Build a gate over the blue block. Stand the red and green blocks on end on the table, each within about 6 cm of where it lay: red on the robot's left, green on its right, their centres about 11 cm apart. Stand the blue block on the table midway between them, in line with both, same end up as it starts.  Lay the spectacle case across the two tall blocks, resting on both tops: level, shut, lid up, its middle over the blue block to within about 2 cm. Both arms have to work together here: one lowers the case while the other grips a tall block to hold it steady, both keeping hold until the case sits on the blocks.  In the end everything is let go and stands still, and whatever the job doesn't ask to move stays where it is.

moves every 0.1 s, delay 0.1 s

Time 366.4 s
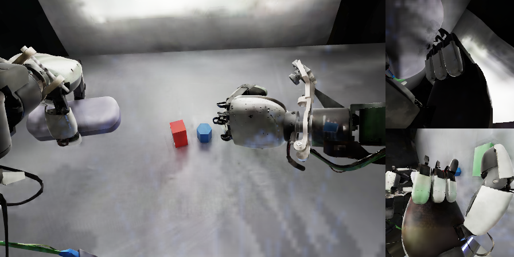C556 R526603331500569572600500499053 L442590318536593503489501599065

R500504499
hold
hold
hold
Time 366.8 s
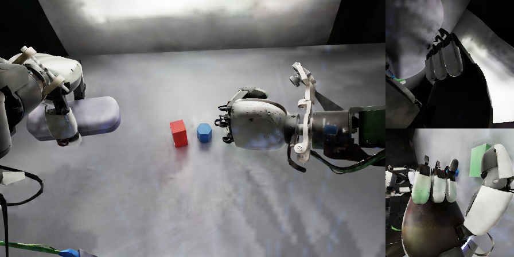C556 R526604331500569572600500500053 L442590318536593503489501599065

hold
R500508500
R500515500
R499519499
R498516498
R497512499
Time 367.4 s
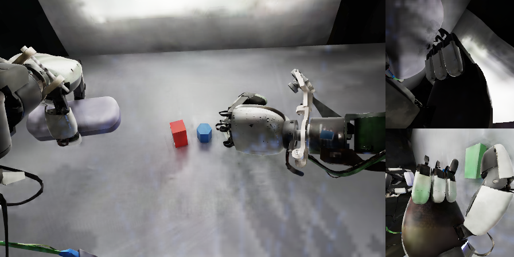C556 R526610331501569572600500499053 L442590318536593503489501599065

R498510499
R499509500
R499509499
R499508499
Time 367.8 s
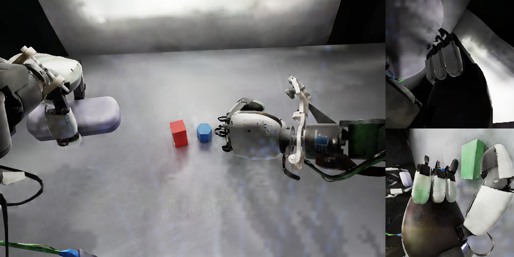C556 R526613331500569572600500500053 L442590318536593503489501599065

R499507499
R499504500499499500460
R500502500500499500460
R500500501501500500460
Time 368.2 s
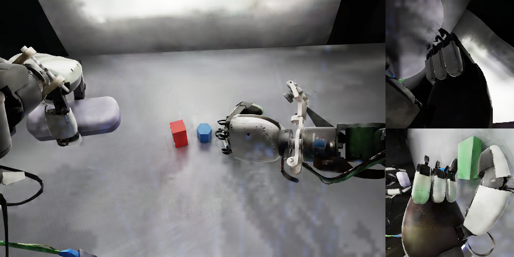C556 R526615331500569572600500500029 L442590318536593503489501599065

R500500500500500500476
R499500500500500500476
R499500500500500500476
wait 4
R499495499
R498491499
R497489498496504504490
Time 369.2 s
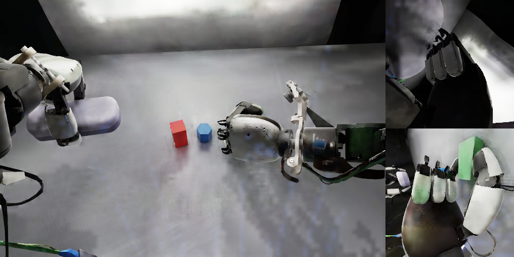C556 R525615330500570572600500500028 L442590318536593503489501599065

R495486498493508508490
R497488500491510511490
R498491500490511512490
R499494500489512511490
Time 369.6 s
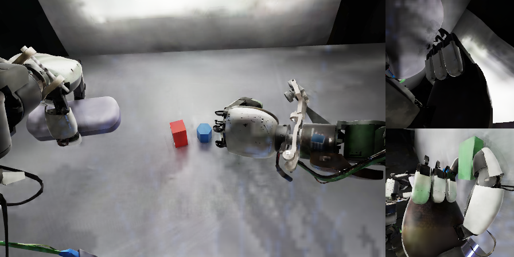C556 R524612329499578562598512487028 L442590318536593503489501599065

R499494500489512512490
R498494500490511512490
R498494500489512512490
R498494500489512512490
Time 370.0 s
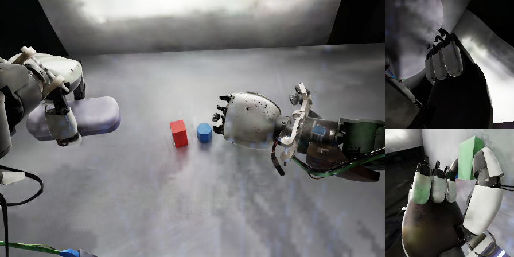C556 R523611329495587549592523468028 L442590318536593503489501599065

R497494500490511512490
R498495499490511512490
R498495499489512512490
R498494500489512512490
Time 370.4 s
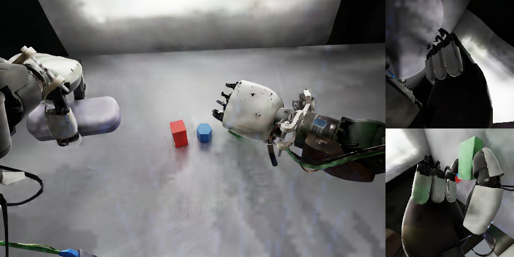C556 R522610328488592536581531449028 L442590318536593503489501599065

R497494500489512512490
R497495500490512512490
R497495500490511512490
R497495499489511512490
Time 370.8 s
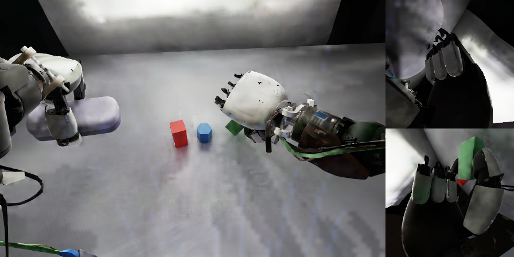C556 R521609328477594524565533432028 L442590318536593503489501599065

R497495500489512512490
R498496500490512512490
R498496500490512512490
R498496499489512512490
